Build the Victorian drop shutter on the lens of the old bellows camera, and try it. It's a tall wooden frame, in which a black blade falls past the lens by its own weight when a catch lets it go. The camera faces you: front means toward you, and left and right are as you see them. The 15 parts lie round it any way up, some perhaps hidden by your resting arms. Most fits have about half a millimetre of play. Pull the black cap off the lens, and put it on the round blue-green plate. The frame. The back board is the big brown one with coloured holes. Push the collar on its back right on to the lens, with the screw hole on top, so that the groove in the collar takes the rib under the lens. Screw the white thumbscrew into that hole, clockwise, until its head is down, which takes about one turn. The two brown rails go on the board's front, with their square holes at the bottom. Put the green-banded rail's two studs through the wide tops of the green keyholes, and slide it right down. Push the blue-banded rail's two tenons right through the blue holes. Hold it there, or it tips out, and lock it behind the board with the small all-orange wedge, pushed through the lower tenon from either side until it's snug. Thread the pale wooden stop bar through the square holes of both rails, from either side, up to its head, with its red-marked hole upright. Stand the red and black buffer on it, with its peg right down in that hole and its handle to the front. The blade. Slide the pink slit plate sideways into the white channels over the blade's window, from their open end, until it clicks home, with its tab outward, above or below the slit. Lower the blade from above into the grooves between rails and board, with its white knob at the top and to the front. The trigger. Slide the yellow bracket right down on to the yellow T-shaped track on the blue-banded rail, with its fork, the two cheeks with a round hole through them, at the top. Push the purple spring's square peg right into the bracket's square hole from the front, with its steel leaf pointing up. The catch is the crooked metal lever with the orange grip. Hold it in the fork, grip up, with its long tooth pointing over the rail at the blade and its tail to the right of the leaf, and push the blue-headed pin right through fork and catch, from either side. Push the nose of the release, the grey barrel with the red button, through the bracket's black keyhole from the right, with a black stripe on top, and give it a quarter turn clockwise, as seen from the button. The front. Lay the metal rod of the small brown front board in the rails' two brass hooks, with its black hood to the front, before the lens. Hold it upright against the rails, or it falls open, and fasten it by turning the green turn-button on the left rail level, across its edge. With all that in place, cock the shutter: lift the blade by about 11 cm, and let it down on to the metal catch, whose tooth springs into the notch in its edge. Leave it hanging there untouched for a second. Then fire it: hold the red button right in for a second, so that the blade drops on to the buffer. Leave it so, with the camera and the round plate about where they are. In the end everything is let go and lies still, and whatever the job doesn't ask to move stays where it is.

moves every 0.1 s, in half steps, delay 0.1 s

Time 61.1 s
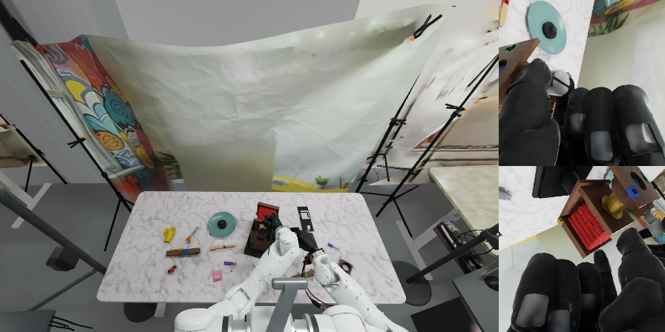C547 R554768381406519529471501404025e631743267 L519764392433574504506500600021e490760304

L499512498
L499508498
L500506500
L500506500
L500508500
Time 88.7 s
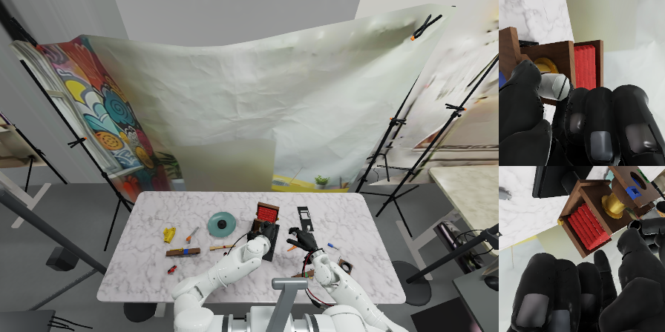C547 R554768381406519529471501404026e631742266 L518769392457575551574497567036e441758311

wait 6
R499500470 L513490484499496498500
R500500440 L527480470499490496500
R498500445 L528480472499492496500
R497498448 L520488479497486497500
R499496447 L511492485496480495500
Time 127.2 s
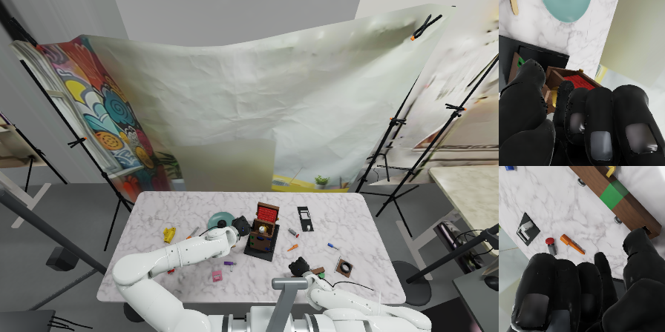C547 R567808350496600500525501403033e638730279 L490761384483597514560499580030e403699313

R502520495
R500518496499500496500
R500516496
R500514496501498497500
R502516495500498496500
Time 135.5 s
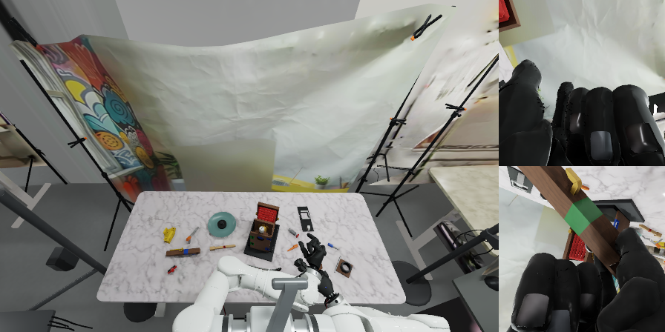C547 R572792341427560534510558419023e643715272 L567746367454530584576464554035e480744327

R487488490504498520490 L500506500
R493492492503498514490
R493494494498500511490
R493494494492502514490 Le498520484
R491490493491500514490 Le496524480
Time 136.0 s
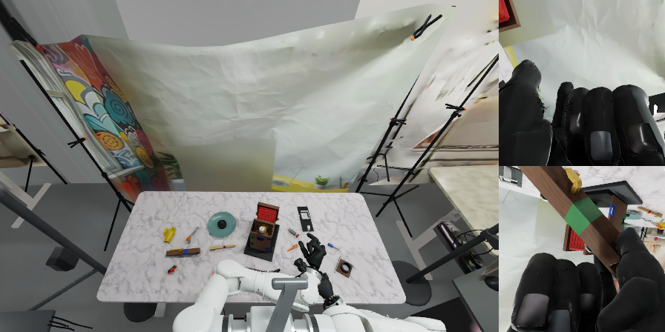C547 R569790339420549533502559419023e642718271 L568746367454530584576464554035e480747325

R488490492491500516490 L497506499
R492490495494500513490 L496502501
R494494496498500505490
R497496499
hold
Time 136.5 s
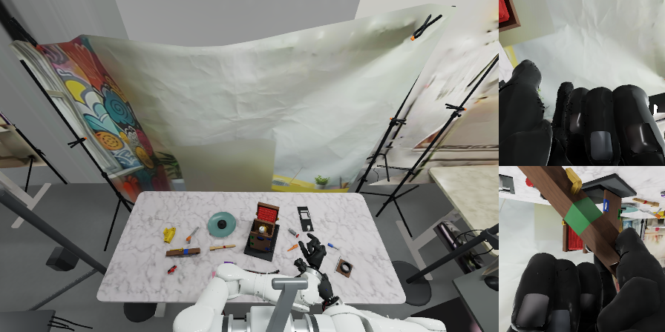C547 R567788338416544531498555417023e642718271 L567747367454531583576465555035e479749323

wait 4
R489494494491500514490
R480486488484500530490
R473480485483500534490
R470482484483500532490 Le499514487
R468482484481498533490 Le499516486
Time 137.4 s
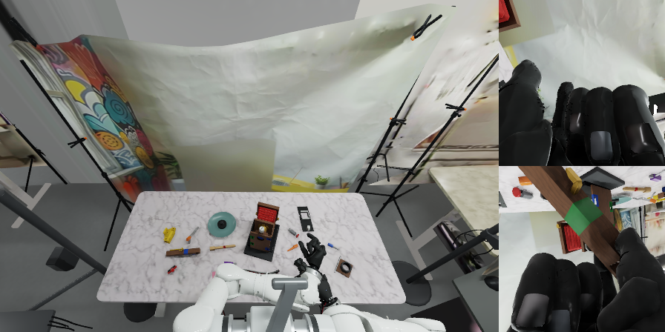C547 R563785336408528527487542410023e642719271 L567746367454530584576464554035e479750322

R468482484481500535490 L499506498
R468482484481500535490
R468482483481500535490
R468484484481500533490
R468484484481500533490 Le499512487
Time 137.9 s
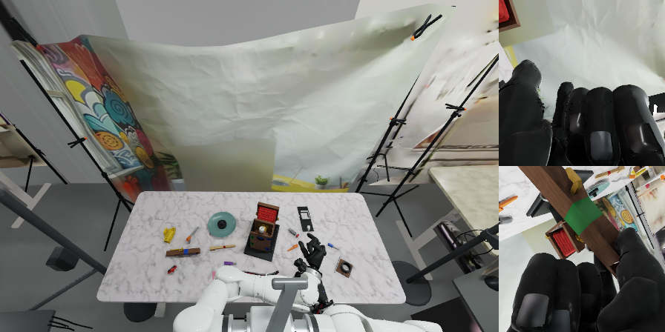C547 R555781332403503524477520405023e641722269 L567747367454531583576464555035e479752320

R472484487481500533490 Le501514485
R472484489481498535490 L498504501
R473484491481498535490e492520479
R476486492481500533490e491520478
R481484496483502532490
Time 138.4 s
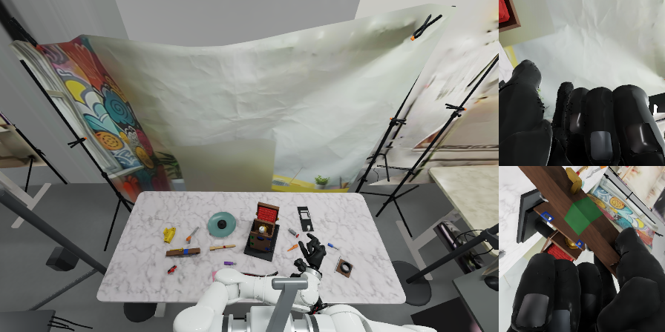C547 R549778329406478525475495403023e640727266 L567747367454531583576464555035e479753319

R480486499483500532490
R480486499483498534490
R479482502486498536490 Le500510489
R481482507488500537490 Le501512487
R482480509490500536490
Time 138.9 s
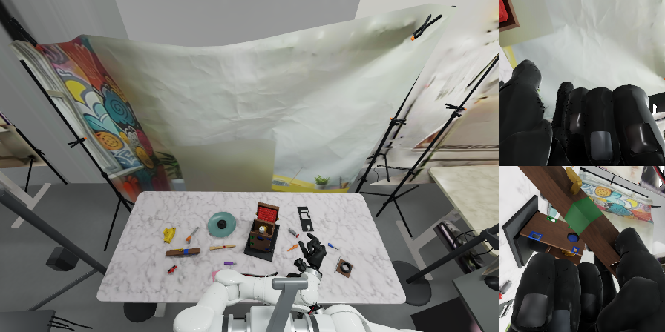C547 R544774329417453530481473406023e637732264 L567747367454531583576464555035e479754318

R489484515490498536490
R493484522491498538490
R500486528493498537490
R504488533492498535490
R511488539492498535490
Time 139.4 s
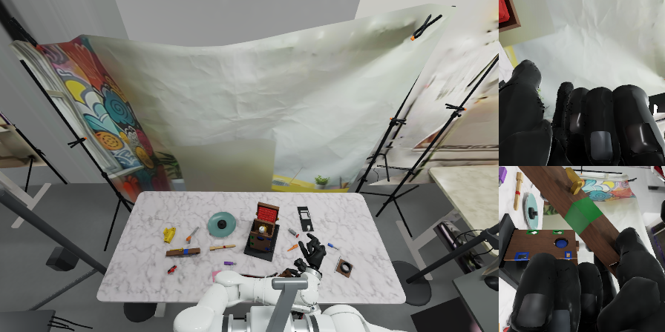C547 R543770335437431535493460409023e634738265 L567747367454531583576465555035e479755317

R513488540493498537490
R517490545492498535490
R521490548492498535490e490516513
R518490540495498536490e485524506
R517492532497500537490
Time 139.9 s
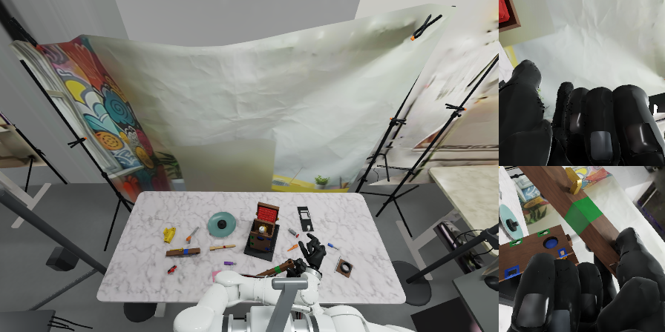C547 R548767346463417541510452413023e631743268 L567747367454531583576464555035e479755317

R513496529497502537490 Le501508491
R510496526497500536490 Le501508491
R517496528499502535490
R520494529499502535490e469532480
R518496530497502536490
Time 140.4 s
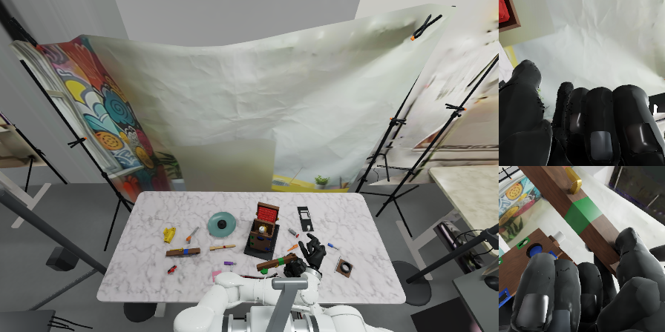C547 R552767354493411545526455415023e624751266 L567747367454531583576464555035e479756316

R518496530497502537490
R515494528497502537490e458534475
R515494528497502536490e451534463
R522496530495504536490
R523496532497502536490
